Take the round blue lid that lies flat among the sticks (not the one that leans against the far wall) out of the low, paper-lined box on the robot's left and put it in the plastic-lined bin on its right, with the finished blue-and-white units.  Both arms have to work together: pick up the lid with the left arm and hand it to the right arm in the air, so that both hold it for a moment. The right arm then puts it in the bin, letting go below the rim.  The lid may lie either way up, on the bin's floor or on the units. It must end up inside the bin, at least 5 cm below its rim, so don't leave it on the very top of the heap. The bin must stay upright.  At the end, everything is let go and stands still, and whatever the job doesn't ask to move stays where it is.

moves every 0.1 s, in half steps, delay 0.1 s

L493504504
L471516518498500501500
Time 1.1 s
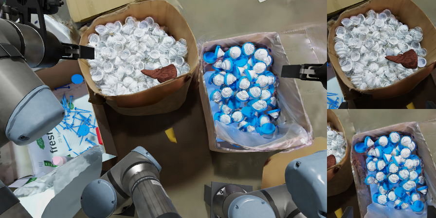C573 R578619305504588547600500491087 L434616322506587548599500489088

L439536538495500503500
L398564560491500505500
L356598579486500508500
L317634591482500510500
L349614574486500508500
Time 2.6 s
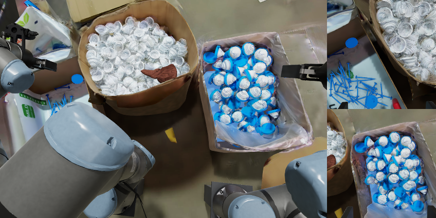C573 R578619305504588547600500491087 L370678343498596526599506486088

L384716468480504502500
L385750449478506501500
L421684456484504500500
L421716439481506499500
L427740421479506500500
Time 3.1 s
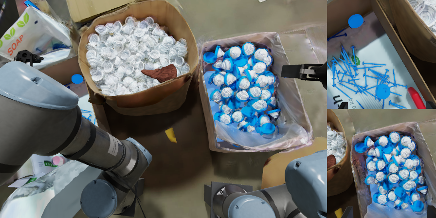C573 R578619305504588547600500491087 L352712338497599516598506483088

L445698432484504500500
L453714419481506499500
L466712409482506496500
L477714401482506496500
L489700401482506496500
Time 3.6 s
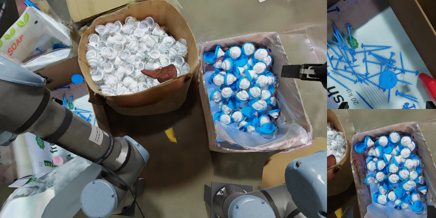C573 R578619305504588547600500491087 L344744326498600507598503480088

L498670412485506497500
L502626433489504497500
L503582455492502498500
L503546473
L501524486
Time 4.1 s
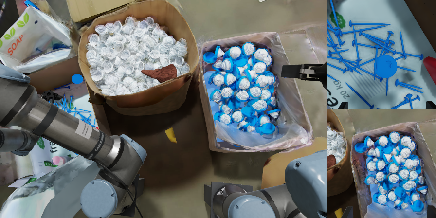C573 R578619305504588547600500491087 L344765315500600500597500478088

L501512493
L500506496
L501504497
hold
hold
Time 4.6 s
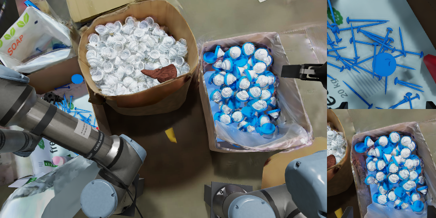C573 R578619305504588547600500491087 L344767315500600500598500478088

hold
L497514499
L489548501
L483600502
L478656501
L482706496
L492738489
L506746481
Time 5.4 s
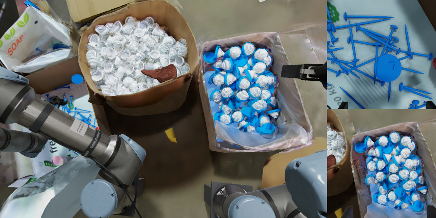C573 R578619305504588547600500491087 L342787314500600499598500478088

L517728477
L521682477
L518622483
L512572489
L506538494
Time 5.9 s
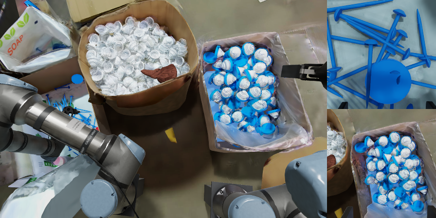C573 R578619305504588547600500491087 L344815311500600499598500478088

L502518499
L500508500
hold
hold
hold
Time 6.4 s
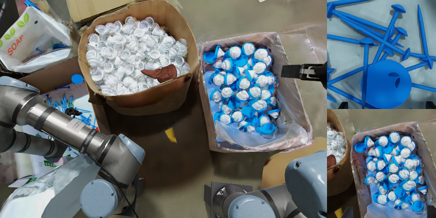C573 R578619305504588547600500491087 L344817311500600500598500478088

hold
L499506503
L501514506
L502520508
L503526510
L503528510
L503528510
L502528508
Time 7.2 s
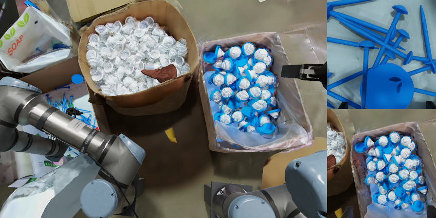C573 R578619305504588547600500491087 L345821312500600500597500478088

L502528508
L503522505
L502520504
L502520504
L501518502
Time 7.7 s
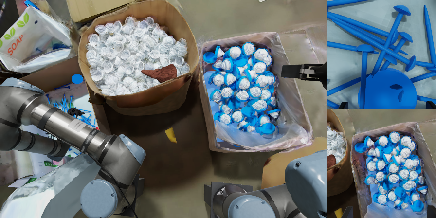C573 R578619305504588547600500491087 L345824313500600500598500478088

L501518502
L501518502
L501516502
L501514502
L501512502
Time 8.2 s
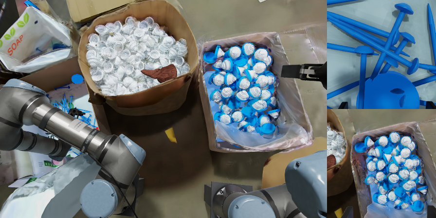C573 R578619305504588547600500491087 L345827313500600500597500478088

L501512502
L500510500
L500510500
L500510500
L500508500
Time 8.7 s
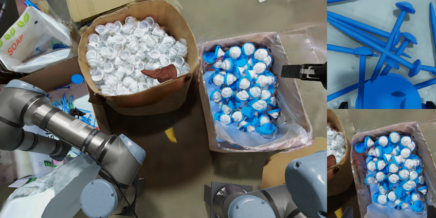C573 R578619305504588547600500491087 L345829313500600500597500478088

L500508500
L500508500
L500508500
L500508500
L500506500
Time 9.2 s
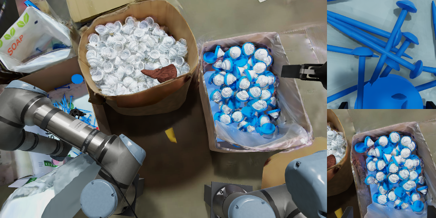C573 R578619305504588547600500491087 L345830313500600500597500478088

L500506500
L500506500
L500508500
L500508500
L500506500501500502472
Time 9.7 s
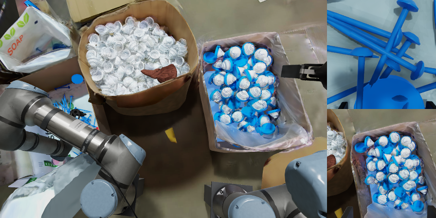C573 R578619305504588547600500491087 L345831313500600500597500478088

L500504500501500502472
L500502500501500502472
hold
L502502499500500500482
L502502499500500500482
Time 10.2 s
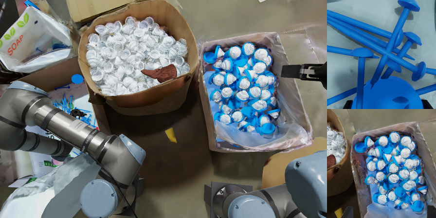C573 R578619305504588547600500491087 L345831313499600500597501478078

L502500499500500500482
L500500500
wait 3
L500488500
L501476502
L502448504
L501422506
L506390506
L511364508
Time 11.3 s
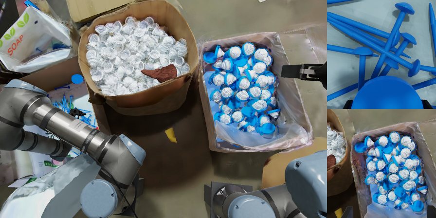C573 R578619305504588547600500491087 L345825314499600500597501478078

L520342507
L527326508
L523362505
L532358505499500498490
L541354505498500496490
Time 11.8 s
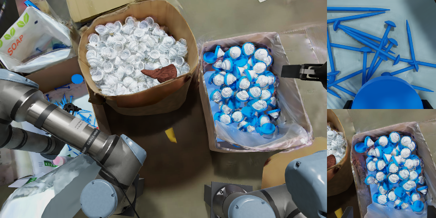C573 R578619305504588547600500491087 L348803314499600500597501478078

L555340504495502491490
L565328503491504487490
L556366501492502489490
L564366501488504482490
L572364499484504475490
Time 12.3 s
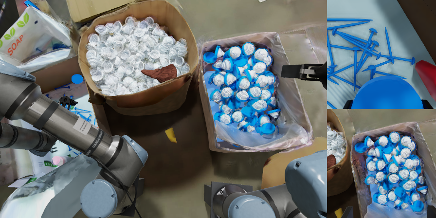C573 R578619305504588547600500491087 L356781315504600497597495477078

L589354499480506468490
L599344498477508462490
L581376499484506470490
L587376500483506468490
L594374501482506467490
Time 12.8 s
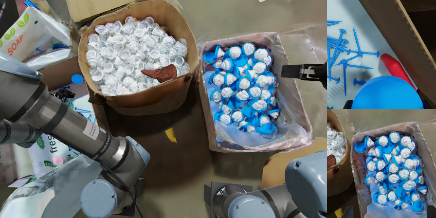C573 R578619305504588547600500491087 L369761315520597486594477475078

L607366500480508463490
L622356502478508460490
L596388500483506468490
L603386501483506468490
L608386502482506467490
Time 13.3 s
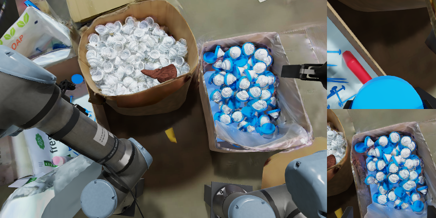C573 R578619305504588547600500491087 L384743315537590476587457475078

L623378503482506462490
L634370504480506459490
L607396503484506467490
L611396503484506467490
L617394505483506466490
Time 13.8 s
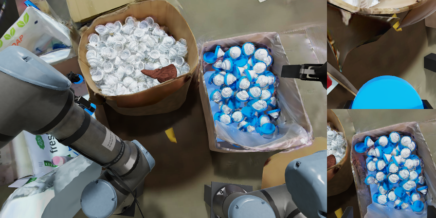C573 R578619305504588547600500491087 L402726315552579466576440477078

L631386506482506462490
L642380509480506459490
L611404507484504467490
L616404507483504466490
L621402509483504466490
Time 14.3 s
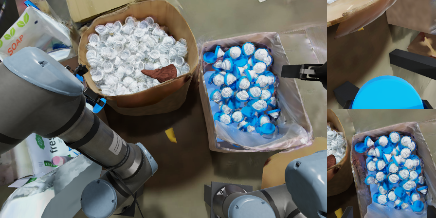C573 R578619305504588547600500491087 L420711316564564458563425482078

L636394510483504461490
L648386512481504458490
L615410510486502467490
L619408513485502465490
L623406512485502465490
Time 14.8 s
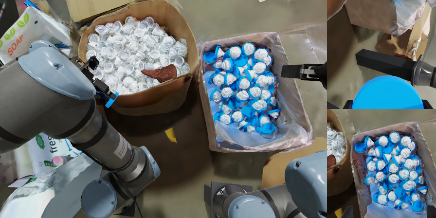C573 R578619305504588547600500491087 L439696318574547452547413487078

L638398515482502459490
L651390518480504456490
L617414513484502467490
L621412516485502465490
L623410517485502465490
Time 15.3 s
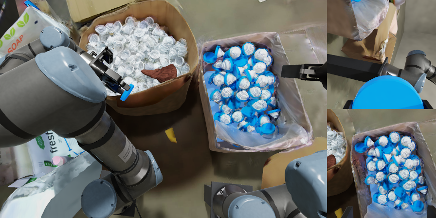C573 R578619305504588547600500491087 L459682320581527448528404495078

L639402520482502459490
L649394523481502458490
L617418518486500467490
L621416520485500465490
L625414520485500465490
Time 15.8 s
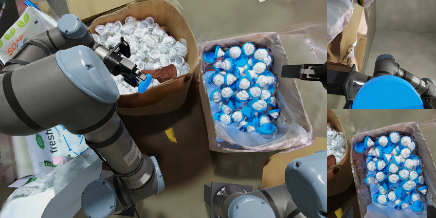C573 R578619305504588547600500491087 L478669323584506446509400502078

L637404525482500459490
L650396527481498458490
L617418522484498467490
L613422523484498467490
L608424523484498467490
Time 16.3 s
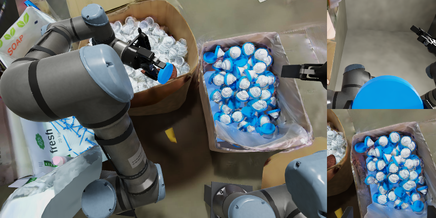C573 R578619305504588547600500491087 L498655326583485446489401511078

L604428523486498467490
L598430521487498468490
L581444519489498476490
L565454515492498482490
L544470510494500489490
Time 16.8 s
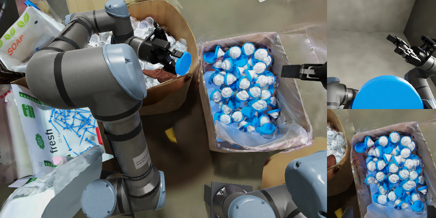C573 R578619305504588547600500491087 L512646329580469449474405517078

L526480506496500493490
L515488503
L508494502
L504496500
hold
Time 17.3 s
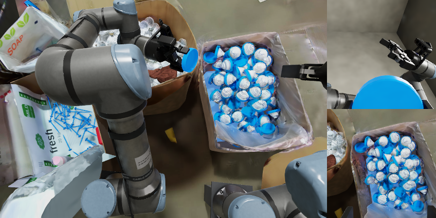C573 R578619305504588547600500491087 L515643330579466449471406518078

hold
R497502504
R489506513502496504500
R476512527503492505500
R459522545506486511500
R441530562509478513500
R426538577511472517500
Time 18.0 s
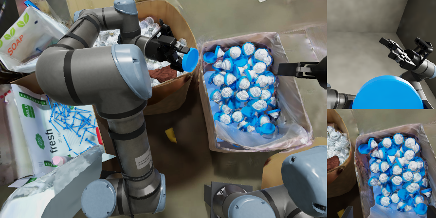C573 R575621309500587549600503495087 L515643330579466449471406518078

R411544588515466519500
R400548596519462522500
R390552599521456522500
R385554597527452524500
R381554590530448525500
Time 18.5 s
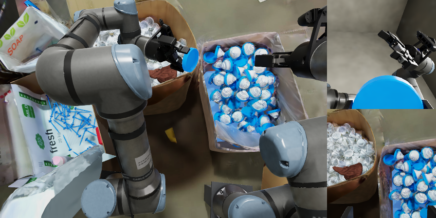C573 R560627323481582554598514515087 L515643330579466449471406519078

R382554581533446523500
R383552566538444523500
R387550553539444522500
R391546535543442520500
R398542517545444519500
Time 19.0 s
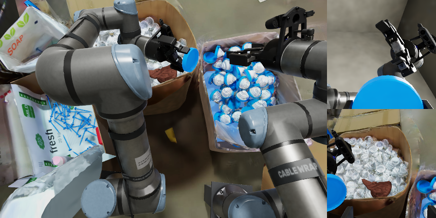C573 R542635334455567559587520545087 L515643330579466449471406518078

R407538501545444516500
R416534484545448516500
R425530471544450514500
R435526460543454513500
R445522453540458510500
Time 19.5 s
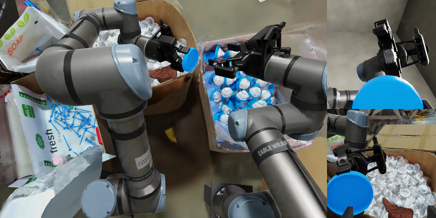C573 R529640333433548557570513571087 L515643330579466449471406518078

R453518453536464508500
R463516454532468505500
R471512459525476504500
R481510469520482503500
R488506479513488502500
